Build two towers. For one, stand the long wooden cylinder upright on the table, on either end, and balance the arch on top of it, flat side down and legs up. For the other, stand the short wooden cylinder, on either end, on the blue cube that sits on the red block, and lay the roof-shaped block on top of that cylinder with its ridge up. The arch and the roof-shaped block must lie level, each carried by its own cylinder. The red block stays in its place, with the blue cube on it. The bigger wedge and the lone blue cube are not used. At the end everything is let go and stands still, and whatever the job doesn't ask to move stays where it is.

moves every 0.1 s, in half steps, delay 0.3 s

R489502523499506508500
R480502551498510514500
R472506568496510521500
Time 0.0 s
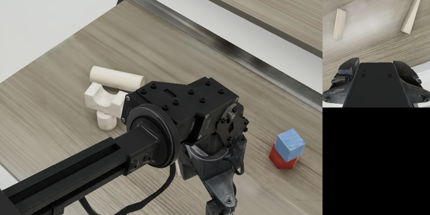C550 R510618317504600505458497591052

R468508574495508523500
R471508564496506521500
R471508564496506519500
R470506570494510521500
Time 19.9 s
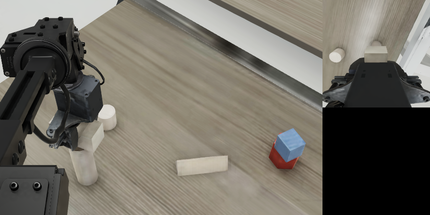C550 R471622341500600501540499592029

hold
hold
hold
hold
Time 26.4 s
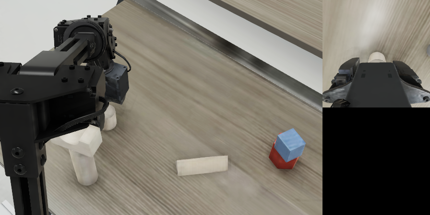C550 R476643367500600501539499592050

R498506498498502500488
R500504498500502500488
R498502498500500500488
R500500500500502500488
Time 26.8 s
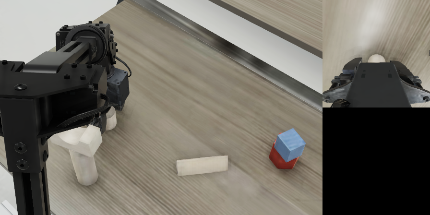C550 R476646367500600500539500592041

R500500500500502500488
R498500498500500500494
R500500500500500500494
R500502500500500500494
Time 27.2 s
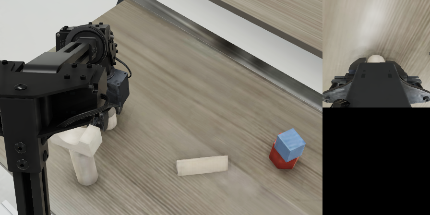C550 R476646367500600500540500592030

R500500500500500500504
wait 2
R500470502502496500500
R499438506502492500500
R536424494502486500500
R571418488506480499500
R583432482504488500500
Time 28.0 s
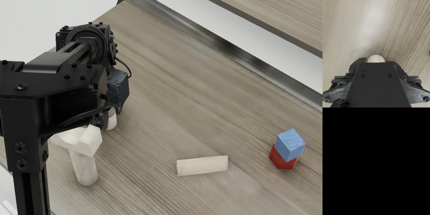C550 R476645366500600498539501592030

R579446483504492500500
R567456484504490500500
R567458484504490500500
R570458482502490500500
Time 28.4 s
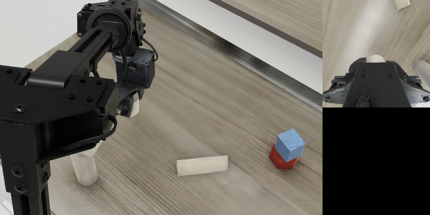C550 R487633363500600499527501596030

R568462480502492500500
R570468480502490500500
R572470480502488500500
R568474480500492500500
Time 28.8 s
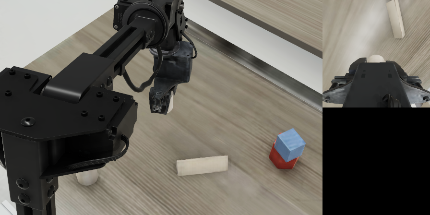C550 R500627360500600499518501598030

R568476478500492500500
R570478480500490502500
R568480480500490502500
R570486478500490502500
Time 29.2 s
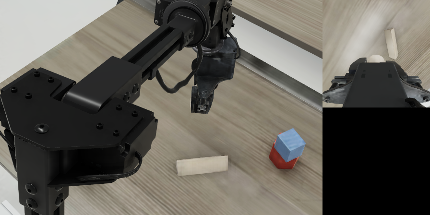C550 R513622356500600500509500600030

R572490476500490502500
R568490478500492502500
R564502478498492502500
R556510481500492502500
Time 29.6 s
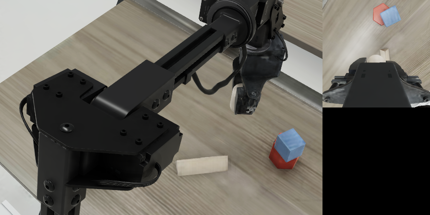C550 R527619353501600501500499600030

R547514485498494502500
R537508488500494502500
R525504491
R511508495
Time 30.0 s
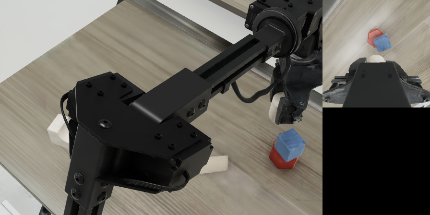C550 R539620349501600500494500600030

R504514498500496502500
R500516500
R500516500
R500516500500496502500
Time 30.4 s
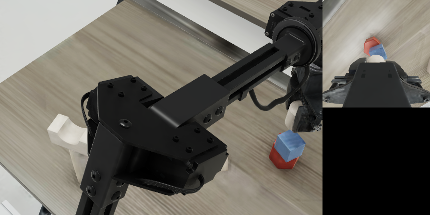C550 R543622347500600500492500600030

R500516500
R500516500
R500508500
hold
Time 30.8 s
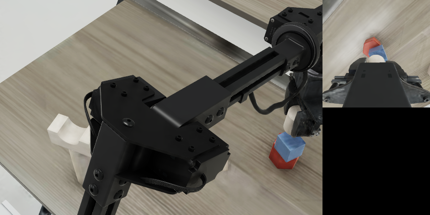C550 R543624347500600500490500599030

hold
hold
R502506498
R504510496498500498500
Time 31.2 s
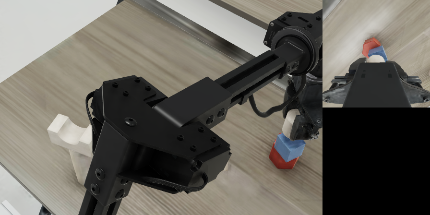C550 R543626347500600500490500599030

R504510496
R502510498
R502512498
R500510498
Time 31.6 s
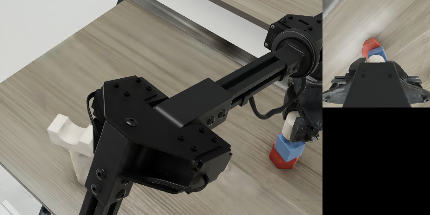C550 R543627347500600500489500599030

R502508498
R502506498500500498519
R502504498500500498519
R500502498498500500512
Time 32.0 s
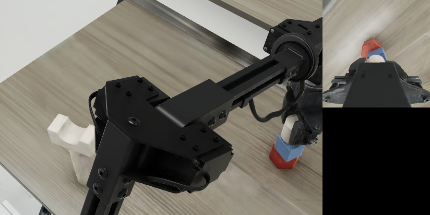C550 R543629347500600500489500599030

hold
hold
hold
hold
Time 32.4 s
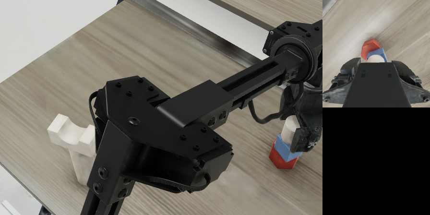C550 R543629347500600500489500599047

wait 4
R486478502
R470454505
R446466506502498500500
R426480509506496497500
R435492512506496497500
R439502511506496497500
R432512508
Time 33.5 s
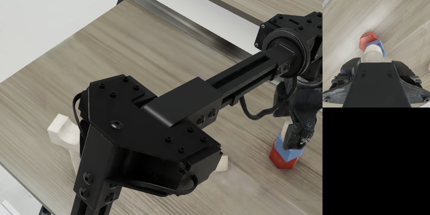C550 R538626346499600499491501600047

R434512506
R436514507504494500500
R442520507504496500500
R450518506
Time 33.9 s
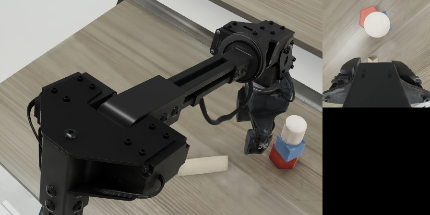C550 R526629346499600499490501600047

R460512505
R470512505
R481512506504498500500
R484512504
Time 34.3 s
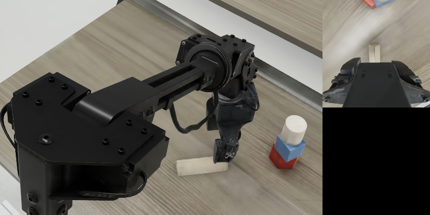C550 R517634346499600499489501599047

R484512504502498502500
R484512504
R487510506
R486514504
